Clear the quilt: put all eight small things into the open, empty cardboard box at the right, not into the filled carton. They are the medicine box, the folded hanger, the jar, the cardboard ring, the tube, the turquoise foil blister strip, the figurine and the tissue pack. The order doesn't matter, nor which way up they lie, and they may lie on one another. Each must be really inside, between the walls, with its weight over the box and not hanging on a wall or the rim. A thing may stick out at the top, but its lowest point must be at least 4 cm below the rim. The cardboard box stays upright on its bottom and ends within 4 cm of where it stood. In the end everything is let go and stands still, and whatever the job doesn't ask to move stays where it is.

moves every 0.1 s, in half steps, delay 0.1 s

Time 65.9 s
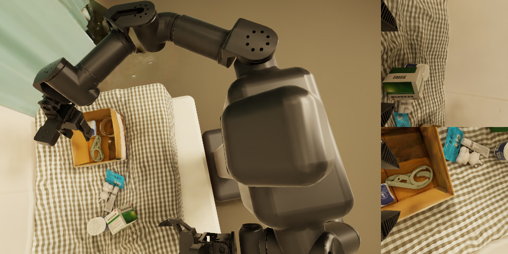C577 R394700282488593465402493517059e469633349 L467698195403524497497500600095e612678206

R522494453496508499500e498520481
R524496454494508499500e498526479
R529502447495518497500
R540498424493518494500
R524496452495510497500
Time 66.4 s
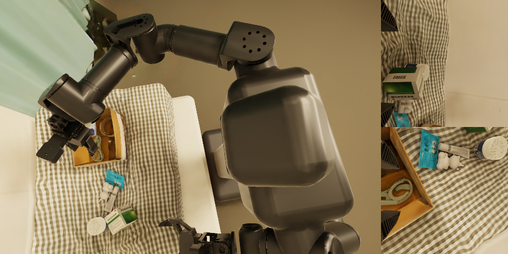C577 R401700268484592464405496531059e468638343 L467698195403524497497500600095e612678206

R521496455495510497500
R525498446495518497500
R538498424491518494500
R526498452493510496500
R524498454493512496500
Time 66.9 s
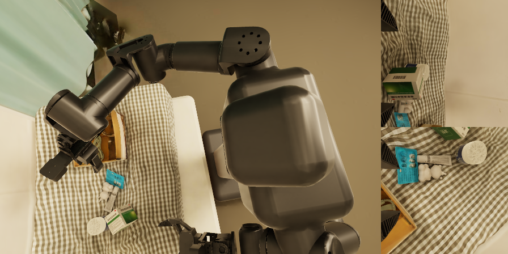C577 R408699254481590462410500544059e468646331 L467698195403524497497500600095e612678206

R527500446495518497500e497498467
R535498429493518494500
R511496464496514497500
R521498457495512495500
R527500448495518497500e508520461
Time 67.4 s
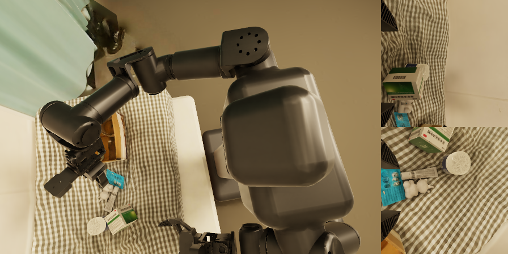C577 R413699242477590462417503556059e469649322 L467698195403524497497500600095e612678206

R536500432493520494500
R520502461495512495500
R525504456493512493500
R525502448495518497500e512516472
R539506428491518492500e512516472
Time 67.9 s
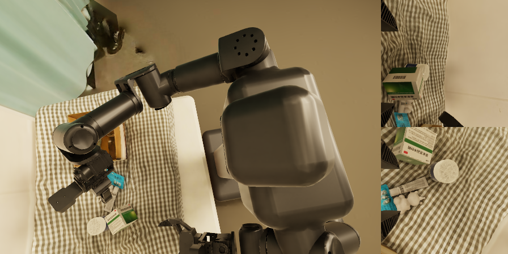C577 R419699230474588461425507566059e471654313 L467698195403524497497500600095e612678206

R519508465498512498500
R522508462496512497500
R522506453495516497500e507508485
R529504447495512495500e503500486
R517504465500510500500
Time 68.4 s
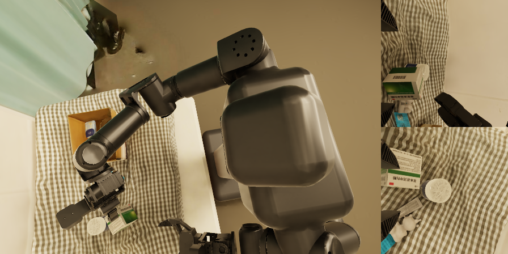C577 R426700218472588461435513575059e474657308 L467698195403524497497500600095e612678206

R511502474498506500500
R512508480
R506512483498504498500e491486506
R507512483e488480508
R499510494
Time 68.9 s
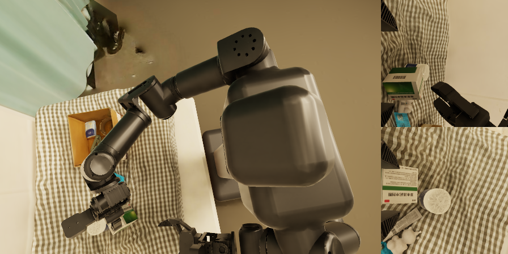C577 R429702211471587461439515578059e474656306 L467698195403524497497500600095e612678206

R502508490
R502506488
R503506486e491484502
R502506488498502500500e489480506
R496504499
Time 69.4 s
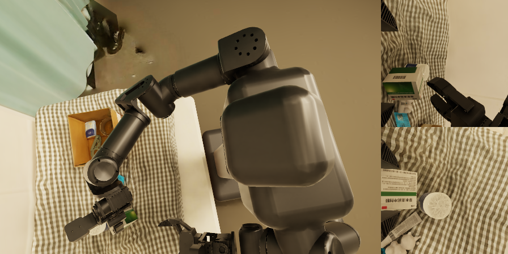C577 R430704209471587461440515578059e473654306 L467698195403524497497500600095e612678206

hold
R498496498
R498496498
hold
hold
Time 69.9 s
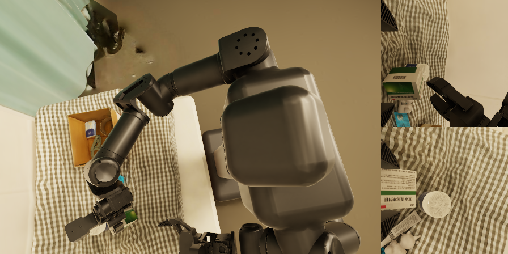C577 R429704209471587461440515579059e473653307 L467698195403524497497500600095e612678206

hold
R499512496500500500528
R499526494502502500528
R499536494502502500522
R501538494500500500509e498496498
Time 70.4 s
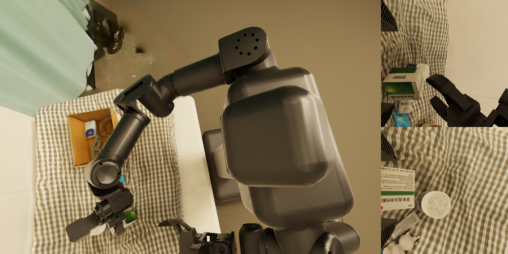C577 R429708207470587461440514579086e473653306 L467698195403524497497500600095e612678206

R500524498e493490503
R496518501
R496518497
R498522498
R500516498
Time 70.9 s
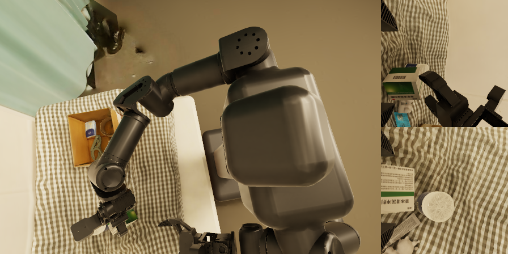C577 R429713206470587461440514579088e473652306 L467698195403524497497500600095e612678206

R500514498e496488499
R498514498e494486499
R496514501
R496514501
R498514498
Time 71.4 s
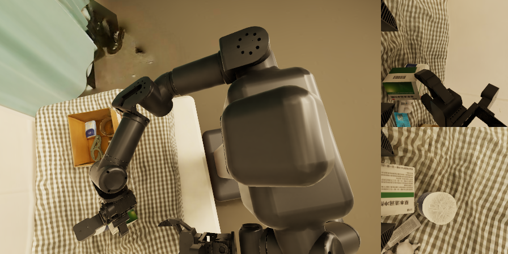C577 R429716206470587461440515579088e472651305 L467698195403524497497500600095e612678206

R500510498
R502506500
hold
hold
R500502500500500500467
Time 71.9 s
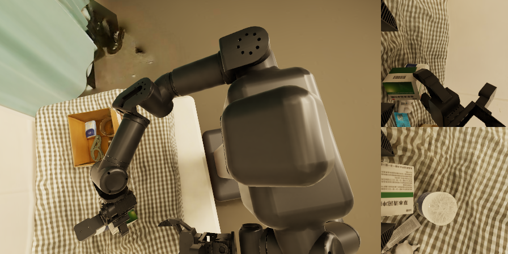C577 R429717205470587461440514579088e472652305 L467698195403524497497500600095e612678206

R500502500500500500467
R500502500500500500472
R500502500500500500484
R500502500500500500484
R502502500500500500484
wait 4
R503472507
R503442513
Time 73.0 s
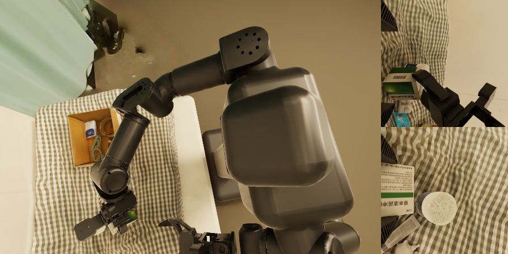C577 R429717206470587462440514579072e472651305 L467698195403524497497500600095e612678206

R496408520499506504490
R492390527500510508490
R486392540501510506490
R477400553501510506490
R467426561500510508490
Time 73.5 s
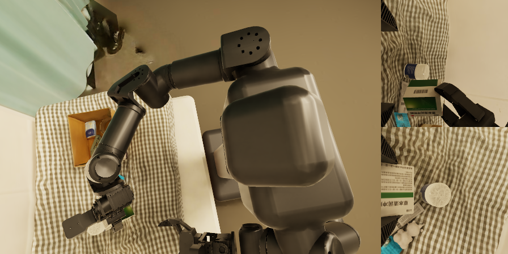C577 R428695217465588467446510584072e469647314 L467698195403524497497500600095e612678206

R468448555499506506490e483466554
R468460555499506504490e486462550
R459468559503508507490
R461480560503508507490
R461486560501508504490
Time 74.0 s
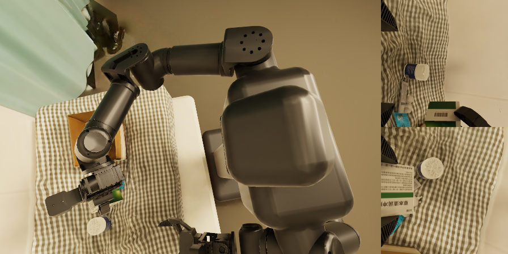C577 R419688232460587471452507587072e467642326 L467698195403524497497500600095e612678206

R461486561501508504490
R461488561501508504490
R461490560501506504490
R459490559501506504490
R459490561501508504490
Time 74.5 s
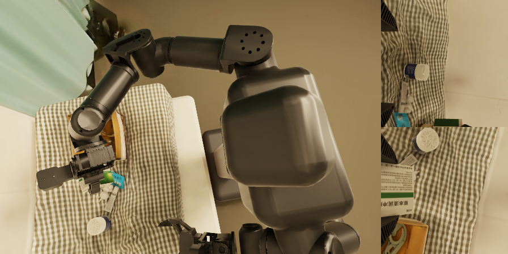C577 R410688248456586475457504590072e467641336 L467698195403524497497500600095e612678206

R457488561501508506490
R457488563501508506490
R459488561501508504490
R459490561501508504490
R455488562501508506490
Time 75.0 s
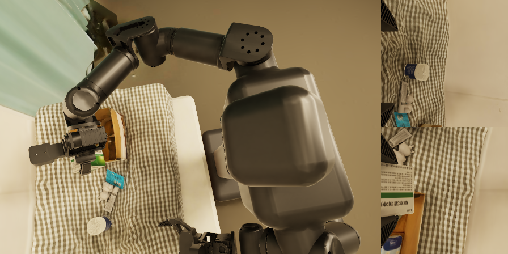C577 R401688264452585480463501593072e469639345 L467698195403524497497500600095e612678206

R455488562501508506490
R457488563501508504490
R459490563501508504490
R456492565503510505490
R459494563503510505490
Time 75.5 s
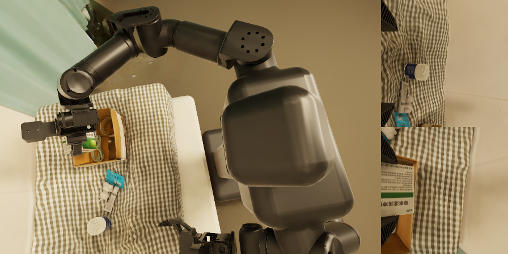C577 R391688280448584485470498595072e471638352 L467698195403524497497500600095e612678206

R463506562501508506490
R467518563501508506490
R470524559501508504490
R481534541502508502490
R492540529502506502490
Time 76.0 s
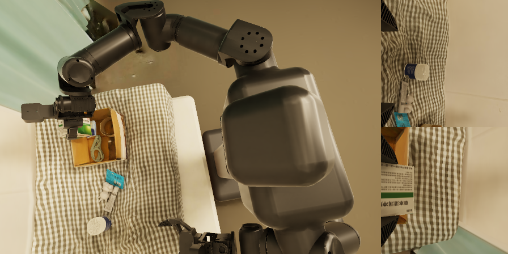C577 R384694295444583491477495597072e473639356 L467698195403524497497500600095e612678206

R501540516500504502490e511530506
R497528514e509526504
R497514505500502502490
R498508502
R498508500
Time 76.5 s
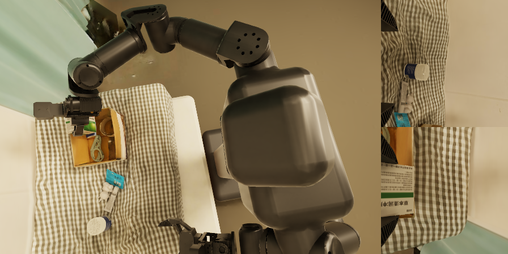C577 R384702298444583492478495597072e475644358 L467698195403524497497500600095e612678206

R500510500
R500508502
R498506502
R498506502
R500508502
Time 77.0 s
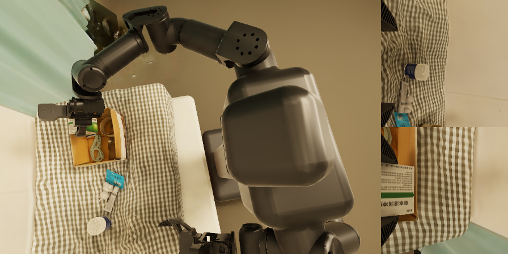C577 R385706298444582492478495597072e476645358 L467698195403524497497500600095e612678206

R500506502
hold
hold
hold
hold
R498498502500500500514
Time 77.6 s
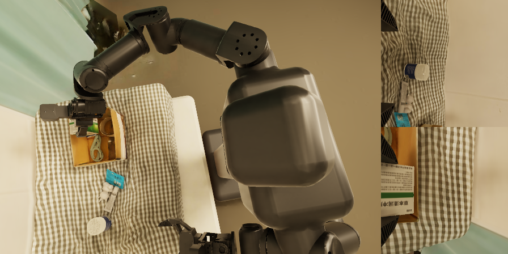C577 R385707298443582492478495598072e476646358 L467698195403524497497500600095e612678206

R498498502500500500509
R500498502500500500507
R498496500
R498496498
R499496496
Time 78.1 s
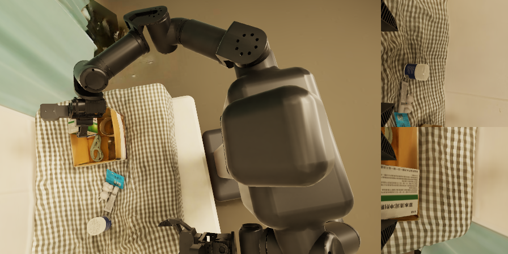C577 R385707298444582492479494598080e476646359 L467698195403524497497500600095e612678206

hold
hold
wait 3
R498472491500498500500
R497446483500496500500
R506446462502488500500
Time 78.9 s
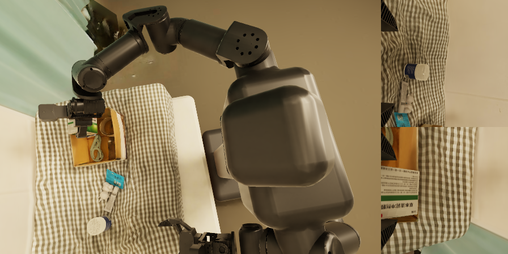C577 R385703297444582492477494597080e476645358 L467698195403524497497500600095e612678206

R521466447502480498500
R529476438503478496500
R531484437503478496500
R534492435504478499500
R538498434503478496500e489508471
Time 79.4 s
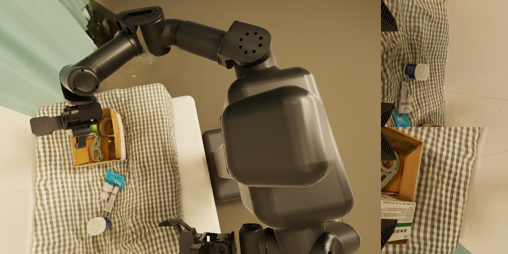C577 R392696282448584484459493591080e472641352 L467698195403524497497500600095e612678206

R524498460502488498500e494510480
R522500464502488498500
R533504449503482496500
R538502434503478496500
R522500464502488498500
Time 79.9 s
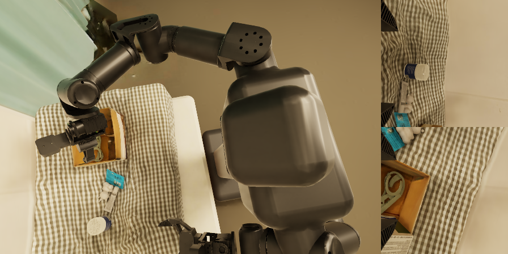C577 R399695270453585479447492584080e470641347 L467698195403524497497500600095e612678206

R522500464502488498500
R531502449502482498500
R538502434503476496500
R522502464502486498500
R519502465502488498500
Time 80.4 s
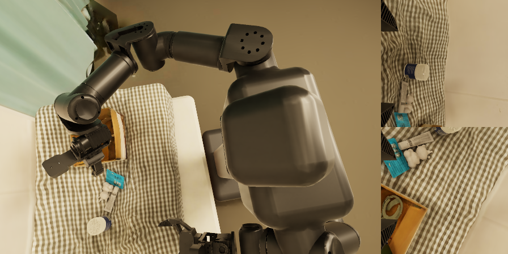C577 R407695256458587473434492575080e467640339 L467698195403524497497500600095e612678206

R528506453502484498500
R538504434503478496500
R521504466502488498500
R517512467502488498500
R524524454504482499500
